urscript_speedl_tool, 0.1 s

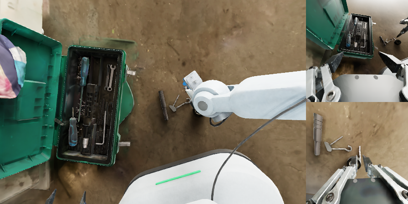R 76 800 2, 0 100 0, 81 0 58, 19. L -353 555 -295, 0 64 76, 100 0 1, 101. Camera 849, -15 99 -2, 99 15 0

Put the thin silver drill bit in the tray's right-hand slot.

speedl(in_tool([-0.010, 0.005, 0.066, 0.00, 0.00, 0.00]), a=5) # right
rq_move(207) # right
speedl(in_tool([0.000, 0.000, 0.000, 0.00, 0.00, 0.00]), a=5) # left
rq_move(0) # left
